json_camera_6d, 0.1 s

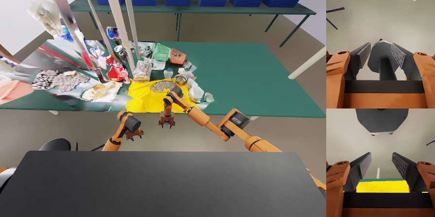R 25 135 819, 0 53 85, -100 -6 4, 48. L -185 208 778, 0 54 84, 95 -27 18, 48. Base. Camera 878, 0 -54 -84
{"right": {"position": [0.025, 0.135, 0.819], "rotation": [-0.073, 0.844, -0.531, -0.997, -0.061, 0.041], "gripper": 0.048}, "left": {"position": [-0.185, 0.208, 0.778], "rotation": [-0.324, -0.798, 0.508, 0.946, -0.272, 0.176], "gripper": 0.048}, "base": [0.000, 0.000, 0.000]}

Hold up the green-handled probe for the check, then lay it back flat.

{"right": {"position": [0.025, 0.135, 0.819], "rotation": [-0.074, 0.845, -0.530, -0.997, -0.061, 0.041], "gripper": 0.050}, "left": {"position": [-0.185, 0.208, 0.778], "rotation": [-0.324, -0.797, 0.509, 0.946, -0.272, 0.176], "gripper": 0.050}, "base": [0.009, -0.001, 0.000]}
